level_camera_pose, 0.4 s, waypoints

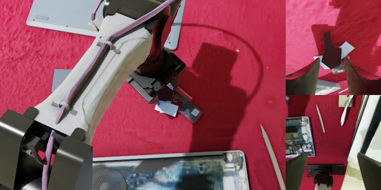R 282 402 111, 1 90 44, 100 0 -1, 87. L 23 682 262, 6 100 6, 73 -9 68, 43. Camera 702, -2 94 35, 100 2 0
R571601278501590544600500499087 L506671315506600506573491568043

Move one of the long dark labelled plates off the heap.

L506670316507600506573491568021
